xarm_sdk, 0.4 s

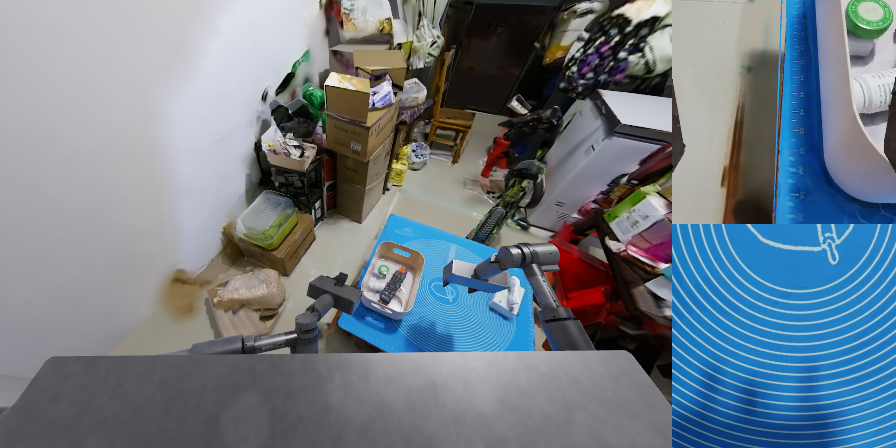R 441 -414 186, 24 -7 -97, -30 -95 0, 74. L 469 -41 174, 67 -38 -63, -44 -90 8, 60. Base. Camera 84 1 912, 66 0 -75, -1 -100 -1
right.set_servo_cartesian([440.9, -413.5, 186.2, -179.8, -14.6, -17.5])
right.set_gripper_position(805)
left.set_servo_cartesian([469.2, -40.6, 174.0, 173.2, -50.4, -20.8])
left.set_gripper_position(650)
base.move(0.0, 0.0, 0.0)

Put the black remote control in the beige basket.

right.set_servo_cartesian([438.0, -415.2, 185.1, -179.7, -14.5, -17.4])
right.set_gripper_position(815)
left.set_servo_cartesian([469.0, -39.0, 174.2, 173.4, -50.4, -21.1])
left.set_gripper_position(651)
